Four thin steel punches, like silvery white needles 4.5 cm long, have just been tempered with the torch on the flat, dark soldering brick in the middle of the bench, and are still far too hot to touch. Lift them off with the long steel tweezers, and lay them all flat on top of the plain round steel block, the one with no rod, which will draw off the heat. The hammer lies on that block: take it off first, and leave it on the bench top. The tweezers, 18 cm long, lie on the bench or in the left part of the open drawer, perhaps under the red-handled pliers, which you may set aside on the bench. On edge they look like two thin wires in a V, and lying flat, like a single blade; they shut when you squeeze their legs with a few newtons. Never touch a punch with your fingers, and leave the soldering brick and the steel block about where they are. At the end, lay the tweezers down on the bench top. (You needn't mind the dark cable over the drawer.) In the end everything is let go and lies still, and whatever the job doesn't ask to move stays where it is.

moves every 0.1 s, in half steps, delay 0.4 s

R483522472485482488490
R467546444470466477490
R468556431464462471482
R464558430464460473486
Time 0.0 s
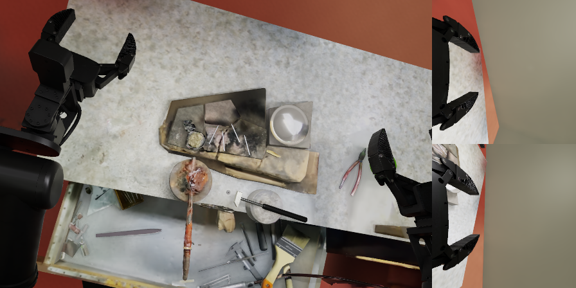C577 R606619277492524597600499508106e587646153 L476656329532527591594501467105e437652190

R465558430464460473481
R465560430464460471487
R465558430464460471482
R464558430464460471487
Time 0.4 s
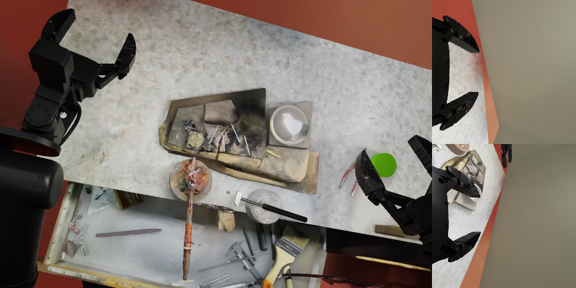C577 R599627267476544586594489532092e600636145 L476656329532527591594501467105e437652190

R464558430464460473481
R461558429464458473487
R460558427462458473481
R460558427462458472487
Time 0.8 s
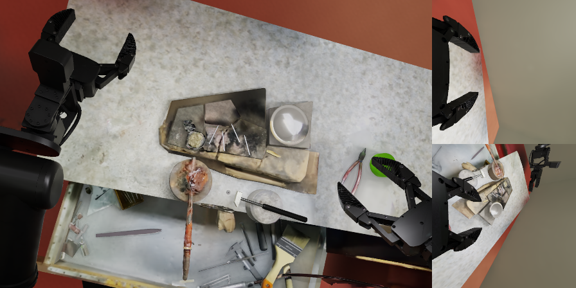C577 R591638253465569563577483561072e615619138 L476656329532527591594501467105e437652190

R462558427464458471481
R462556427464458473487
R478532457477474485491
R500508487493492492500
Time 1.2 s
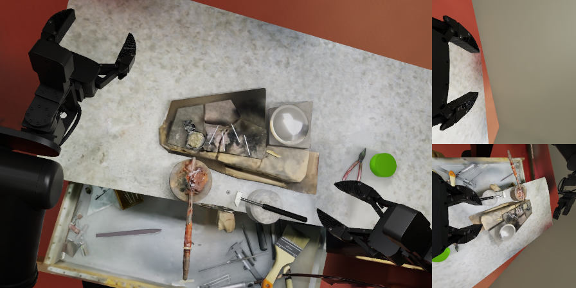C577 R584649239466588533553489584052e626600142 L476656329532527591594501467105e437652190

hold
hold
hold
hold
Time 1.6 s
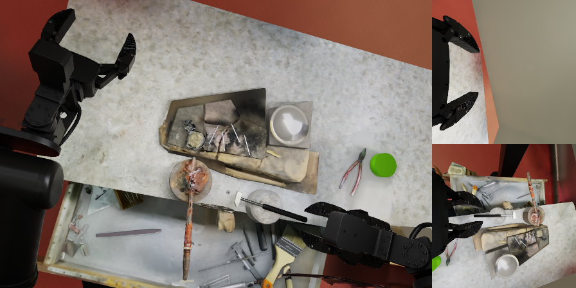C577 R578657228475596508532500595037e632582154 L476656329532527591594501467105e437652190

R496528501
R495556504
R499570503498498501500e503442542
R500574500
R502558495
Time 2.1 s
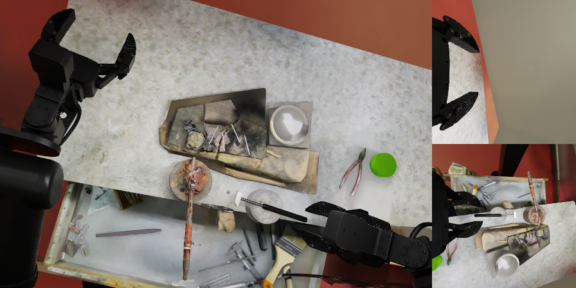C577 R577658228475597509532500595037e632580155 L476656329532527591594501467105e437652190

R504540492
R501518497497500499464
R501508497497500499464
R500502500500500500474e501506497
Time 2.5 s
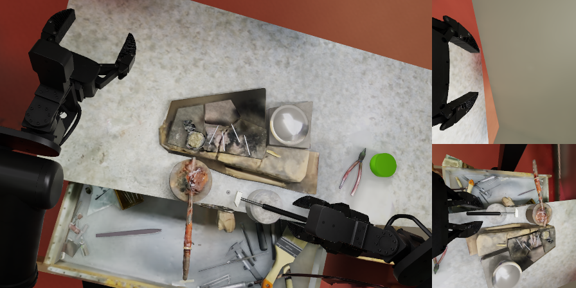C577 R576671230475596509531499595037e632571162 L476656329532527591594501467105e437652190

R500502500500500500490e502510493
R500500500500500500490
R500500500500500500490
R500466500
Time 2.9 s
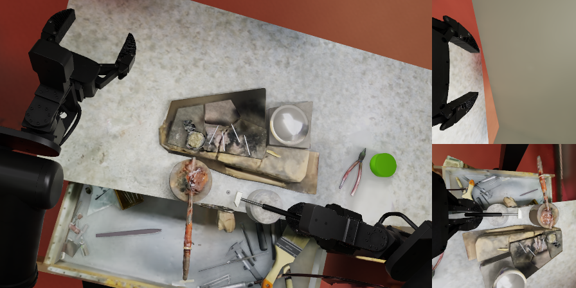C577 R577674229475597508531500595011e632569166 L476656329532527591594501467105e437652190

R499432498
R498444511
R498478511
R501496504
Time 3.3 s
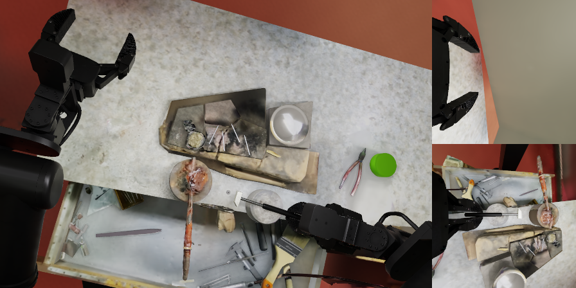C577 R577673228475597507531501595012e632570165 L476656329532527591594501467105e437652190

hold
hold
hold
hold
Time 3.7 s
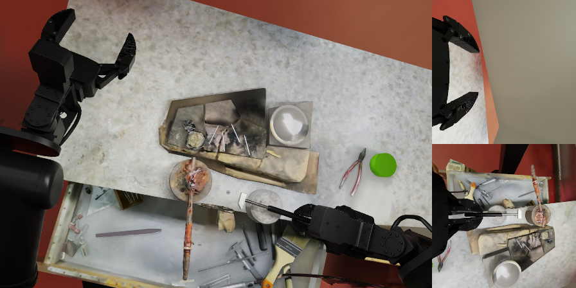C577 R577666229475597507531501595012e632572161 L476656329532527591594501467105e437652190

hold
hold
hold
hold
R529504498500496500490 L502504471497504503495
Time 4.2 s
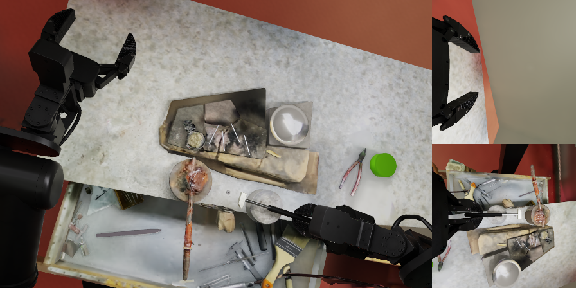C577 R577665229475597508531500595012e632574160 L476656329532527591594501467105e437652190

R557506498500494500490 L504508443496506508495
R577512495500494504490e474630401 L509514409493510511487e436490443
R600516493500492504490e471582415 L510518390492514514489e422484433
R618518490499494503490 L509516381491516516484
R618514495500494500490 L512518383490514514489
R618514497500492500490 L512516383492514514485
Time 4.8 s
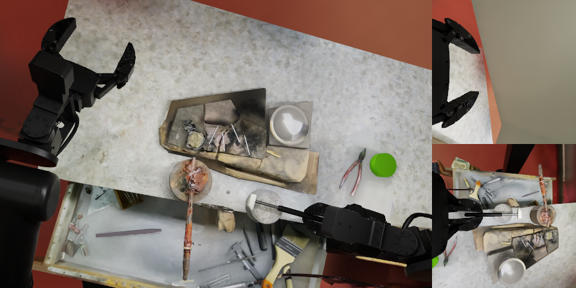C577 R584666229476597507526500597012e631586151 L476656321533529590593503464101e433652185

R618514497500492500490 L511520381490514514489e439460429
R608524498500494500490 L509520379490514514484e438454431
R591532498500494500490 L511516381490514514488
R561544499 L511518379490514514484
